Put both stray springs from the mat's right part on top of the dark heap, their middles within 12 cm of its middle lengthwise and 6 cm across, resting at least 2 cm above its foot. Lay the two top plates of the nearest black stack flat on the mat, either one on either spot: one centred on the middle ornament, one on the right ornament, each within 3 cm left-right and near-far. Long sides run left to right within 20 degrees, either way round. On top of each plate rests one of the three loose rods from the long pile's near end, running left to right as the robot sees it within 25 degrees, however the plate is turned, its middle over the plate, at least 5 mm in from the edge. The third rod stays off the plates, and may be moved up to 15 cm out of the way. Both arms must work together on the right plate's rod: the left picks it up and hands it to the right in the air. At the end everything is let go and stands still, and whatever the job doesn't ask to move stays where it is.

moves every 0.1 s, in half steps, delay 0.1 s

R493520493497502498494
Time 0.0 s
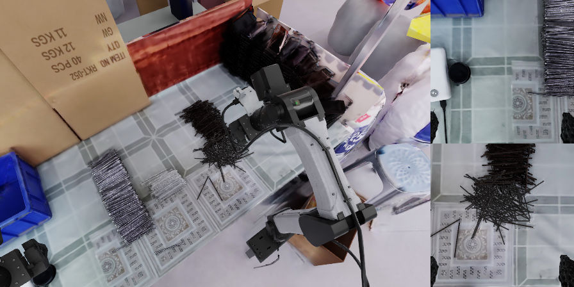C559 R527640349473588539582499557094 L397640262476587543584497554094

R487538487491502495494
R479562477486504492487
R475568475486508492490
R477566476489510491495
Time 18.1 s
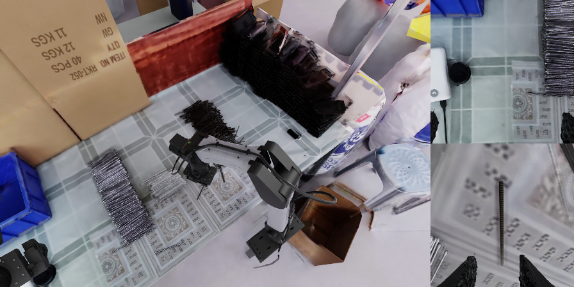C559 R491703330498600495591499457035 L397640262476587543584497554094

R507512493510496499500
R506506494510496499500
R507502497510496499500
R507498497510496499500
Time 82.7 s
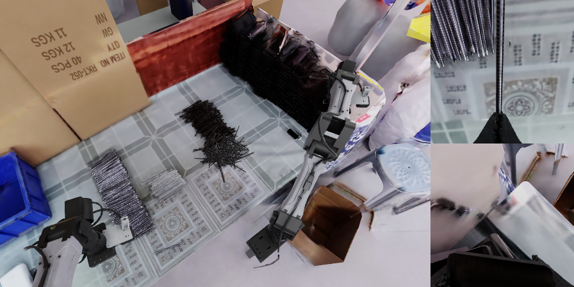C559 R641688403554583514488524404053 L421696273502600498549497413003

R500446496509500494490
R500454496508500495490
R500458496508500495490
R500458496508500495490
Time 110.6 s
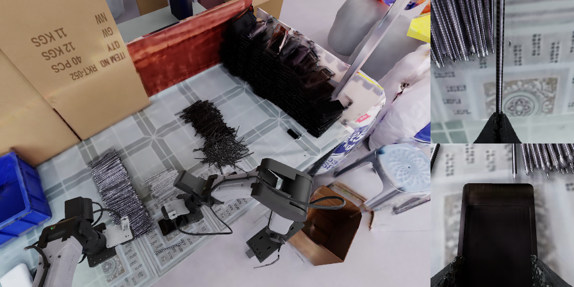C559 R468712296444577469453502588051 L422696273502600498549497413003

R502504504500498500521
R503504502500500500513
R503504502
R503504502
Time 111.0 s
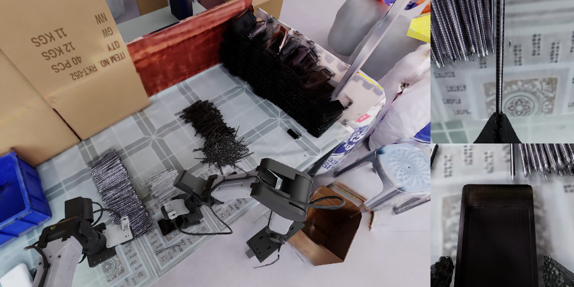C559 R468712296444577469453501588070 L422696273502600498549497413003

R503504502
R505504503
R505504503
R509484508
R513462510
R524436518
R533412527499502502500
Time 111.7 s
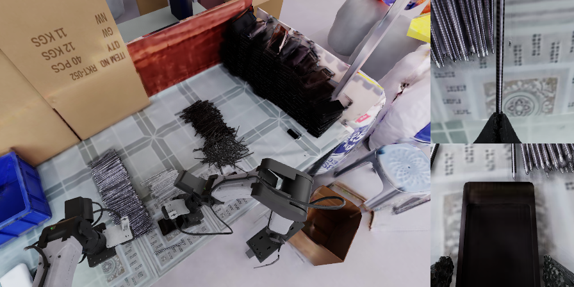C559 R470711297445578469454503589070 L422696273502600498549497413003

R525414527
R540430530497500501495 L512500507
R558446531494498499495 L525500513
R571448537494500499490 L535500519
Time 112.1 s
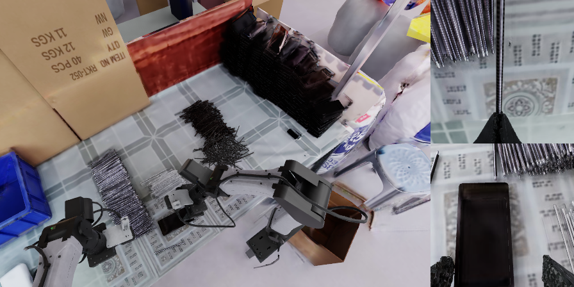C559 R475702304442577474459500591066 L423696273502600498548497412003

R573442538494498501490 L550500529
R571440534495496504490 L561500535
R573442534494494506490 L568500542500494500500
R554452515492492505493 L547502531497492501500
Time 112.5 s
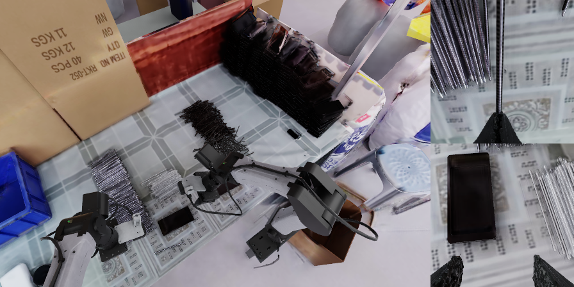C559 R485696315441577478464499593052 L432696277501600498545498411003

R552452511492490505490 L548502532497490501500
R554450512494490506490 L556502535497490501500
R561444524494494506494 L574500541497494501500
R553448517494494506494 L579502540497494501500
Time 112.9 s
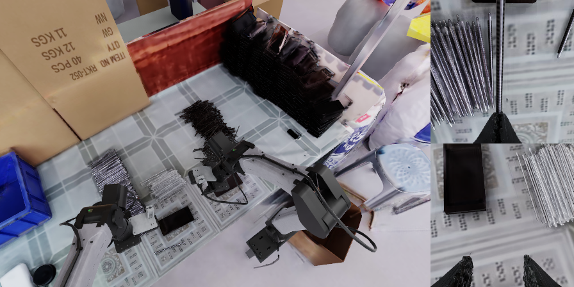C559 R493693322441578479465499594040 L442696283501600499546498411003

R543452503493492507495 L577504538497492501500
R533460492491492506500 L572504535497490501500
R523466486491492506500 L548504525497490501500
R513468482491492506500 L538512519497490501500
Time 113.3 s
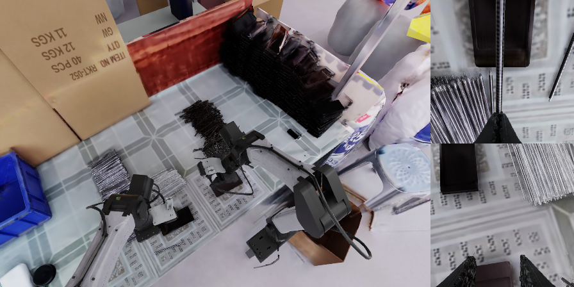C559 R499690325441578479465498594036 L454697289501600499546499411003

R505472480491494506500 L530520516494492501500
R503472483491496506500 L533524518497494501500
R502472485491496506500 L535524519
R502472485491498506500 L526518519
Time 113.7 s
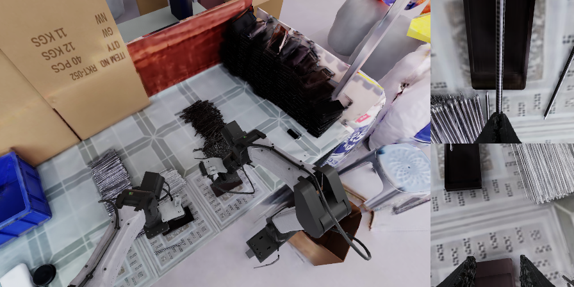C559 R499690325441578478463498593036 L458699290501600496547496412003

R502472485491498506500 L520518522
R501474487491498506500 L516518524
R501474487491498506500 L516520524
R501472487491498506500 L516522524
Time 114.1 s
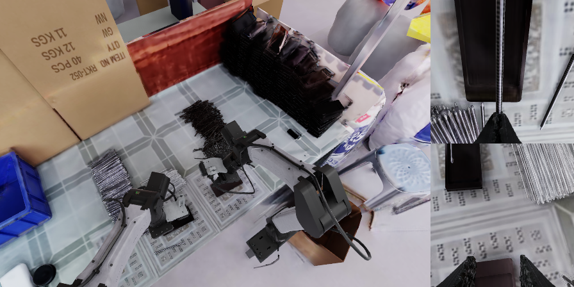C559 R499690325441578478463498593036 L460701291501600496548496413003

R501472487491498506500 L517522522
R501474487491498506500 L513520520
R501474487491498506500 L510516518
R501474487491498506500 L508514514
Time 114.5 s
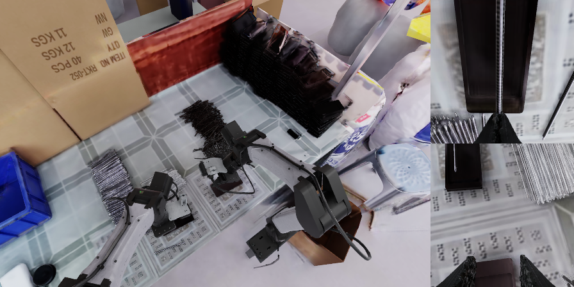C559 R499690325441578478463498593036 L462703292501600497548497413003

R501472487491498506500 L506512513
R501474487491498506500 L507512511
R503476488492498505500 L505512510
R504482486491498504500 L505512510
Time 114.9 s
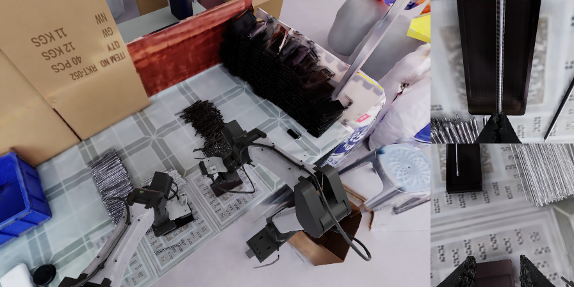C559 R499689325440577477463498593036 L462703292501600498549497413003

R504482486493498503500 L505512510
R503482488493498503500 L505512510
R503482488493498503500 L505512510
R503484488493498503500 L506508509
